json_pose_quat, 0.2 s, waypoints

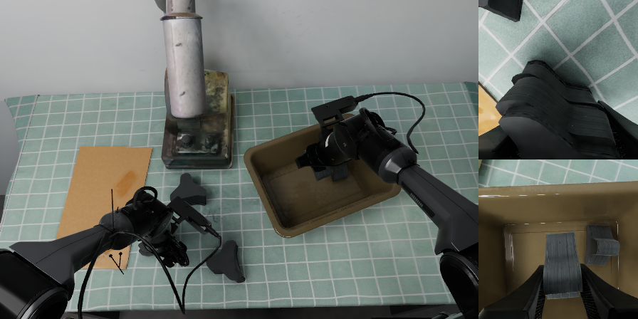R 354 -155 135, 26 10 -96, 33 -94 0, 32. L 200 196 31, 4 11 -99, -63 -77 -12, 61. Camera -7 6 853, 45 2 -89, -2 -100 -3
{"right": {"position": [0.354, -0.155, 0.135], "rotation": [0.026, -0.976, -0.166, -0.138], "gripper": 0.032}, "left": {"position": [0.200, 0.196, 0.031], "rotation": [0.061, -0.940, 0.335, -0.001], "gripper": 0.061}}

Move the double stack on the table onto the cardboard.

{"right": {"rotation": [0.026, -0.976, -0.167, -0.138], "gripper": 0.028}, "left": {"position": [0.204, 0.193, 0.041], "rotation": [0.059, -0.940, 0.335, -0.007], "gripper": 0.054}}
